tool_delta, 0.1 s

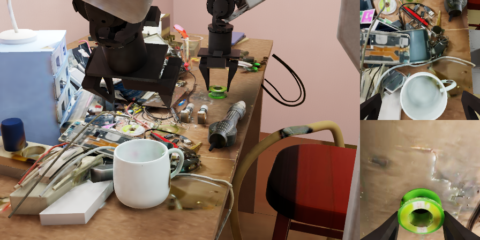R 97 413 1176, -1 100 0, -99 -1 16, 47. L -62 268 707, 12 85 51, 97 1 -25, 89. Camera 439, 0 40 92, 100 0 0

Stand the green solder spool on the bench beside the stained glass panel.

R500500500500500500491 L500500500
